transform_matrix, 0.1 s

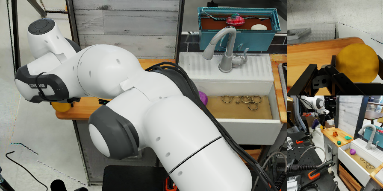R 567 497 43, -2 -1 -100, 6 100 -1, 64. Camera -206 181 1232, 57 4 -82, 8 -100 0
matrix: -0.998 0.056 -0.016 0.567 0.056 0.998 -0.010 0.497 0.015 -0.010 -1.000 0.043; gripper: 0.064

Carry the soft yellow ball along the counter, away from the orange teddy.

matrix: -0.998 0.063 0.001 0.574 0.063 0.998 -0.007 0.504 -0.002 -0.007 -1.000 0.025; gripper: 0.024
